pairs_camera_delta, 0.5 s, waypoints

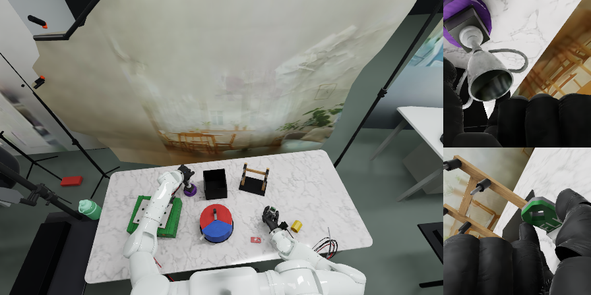R 309 373 1263, 49 -39 78, 85 41 -33, 40, tips -2 -112 203, -2 -165 202, -9 -122 125, 3 -126 100, 12 -120 79. L -220 198 1308, 3 62 78, 18 -77 61, 62, tips -40 102 222, -32 175 205, -22 124 120, -8 125 110, 5 126 101. Camera 1296, -3 -62 -78

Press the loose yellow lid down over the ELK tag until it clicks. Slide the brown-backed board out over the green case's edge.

R: position x=-3 y=-20 z=-30 rotation rx=+0.0 ry=+0.0 rz=-0.1 grip=+4 thumb thumb_x=+1 thumb_y=+0 thumb_z=+0 index index_x=+0 index_y=+1 index_z=+0 | L: position x=-1 y=-23 z=-29 rotation rx=+0.0 ry=+0.0 rz=+0.1 grip=+3 thumb thumb_x=+0 thumb_y=+0 thumb_z=+0 index index_x=+0 index_y=+0 index_z=+0
